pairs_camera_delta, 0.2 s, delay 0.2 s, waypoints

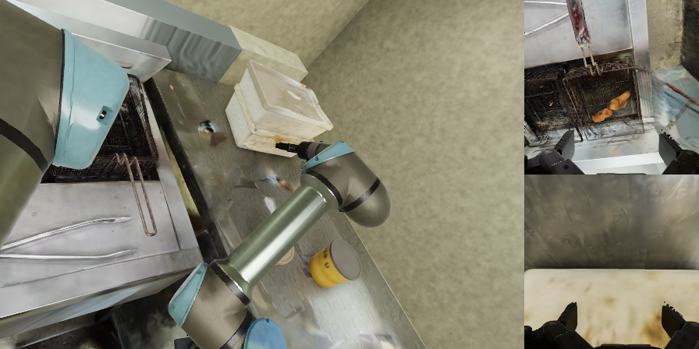R 93 -120 1406, -64 -17 75, -74 -9 -66, 88. L -392 -171 373, -64 10 76, -76 -16 -63, 88. Camera 776, 60 -55 -58

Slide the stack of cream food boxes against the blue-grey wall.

R: position x=-39 y=-40 z=-2 rotation rx=+3.0 ry=-2.8 rz=-2.8
